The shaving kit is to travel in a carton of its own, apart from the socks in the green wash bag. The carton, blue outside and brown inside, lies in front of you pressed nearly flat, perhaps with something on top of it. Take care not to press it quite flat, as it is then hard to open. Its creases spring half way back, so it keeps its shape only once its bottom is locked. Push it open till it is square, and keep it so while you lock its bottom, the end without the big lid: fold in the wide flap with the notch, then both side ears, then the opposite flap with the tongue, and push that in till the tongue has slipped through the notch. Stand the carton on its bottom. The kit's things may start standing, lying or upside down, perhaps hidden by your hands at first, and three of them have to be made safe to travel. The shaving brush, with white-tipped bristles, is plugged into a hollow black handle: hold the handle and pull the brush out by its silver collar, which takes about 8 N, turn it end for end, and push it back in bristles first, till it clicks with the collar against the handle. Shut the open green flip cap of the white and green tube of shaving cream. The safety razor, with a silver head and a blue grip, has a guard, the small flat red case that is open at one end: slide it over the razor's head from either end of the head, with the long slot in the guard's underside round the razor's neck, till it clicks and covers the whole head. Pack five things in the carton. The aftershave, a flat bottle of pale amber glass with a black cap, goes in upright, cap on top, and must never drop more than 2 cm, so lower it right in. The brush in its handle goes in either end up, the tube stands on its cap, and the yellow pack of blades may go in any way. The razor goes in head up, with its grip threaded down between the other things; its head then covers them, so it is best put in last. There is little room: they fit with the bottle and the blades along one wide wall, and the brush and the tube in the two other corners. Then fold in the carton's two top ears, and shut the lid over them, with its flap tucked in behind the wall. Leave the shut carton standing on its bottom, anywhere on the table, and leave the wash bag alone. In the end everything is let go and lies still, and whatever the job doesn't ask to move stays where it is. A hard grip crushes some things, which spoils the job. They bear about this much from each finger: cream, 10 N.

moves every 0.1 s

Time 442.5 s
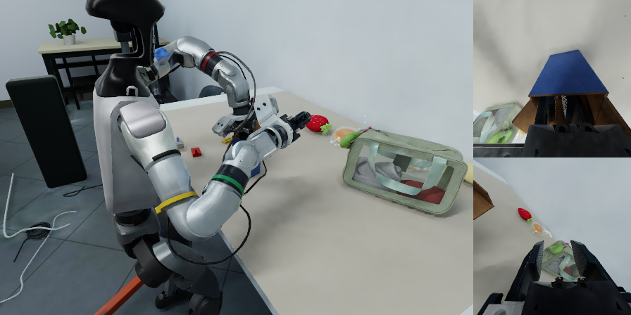C531 R541567409561500579557430456043e487584337 L511602428515599492448515584009e467535456

L499501498499502500514
L499501497499502501510
L498501498499501501506
L498502499
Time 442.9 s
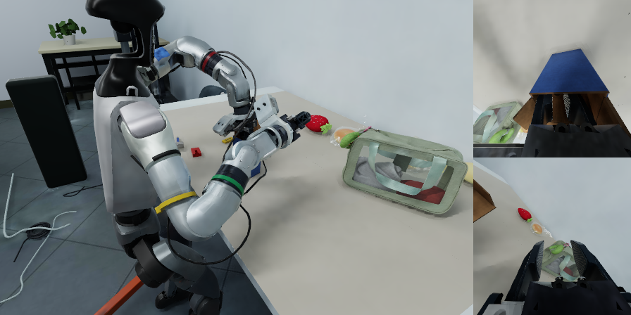C531 R541567409561500579557430456043e487584337 L512602428516598491449516584014e467535456

L497502499
L497502499
L498502499
L498502499
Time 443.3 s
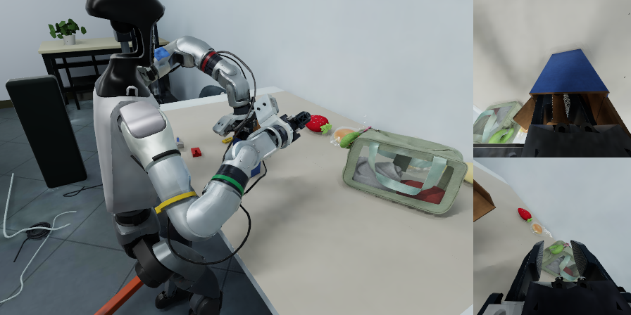C531 R541567409561500579557430456043e487584337 L512602428516598491448516584014e467535456

L498502499
L498502499
L498502499
L498502499
L498502499
L498502499
L498502499
L498502499
L498502499
L498502499
L498502499
L498490499
L498478499
L498464499502501500500
L501454496502500496500
